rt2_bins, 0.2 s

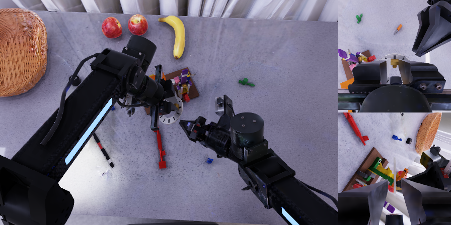R 330 -52 184, 54 67 -51, 6 58 82, 20. L 382 -28 182, -7 -59 -81, -100 8 2, 16. Camera 156 -5 766, 34 -1 -94, -3 -100 0

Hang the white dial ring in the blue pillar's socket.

0 128 128 128 128 128 128 198 128 128 128 128 128 128 255
